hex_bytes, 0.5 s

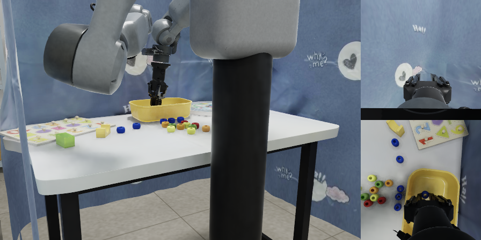R -100 235 1210, -12 99 -4, -60 -4 80, 27. L -375 -35 973, -90 8 43, 43 0 90, 39. Camera 268, 0 22 98, 100 0 0

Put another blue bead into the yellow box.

7BB7BE6607C87BA8558938008008008008008008E8
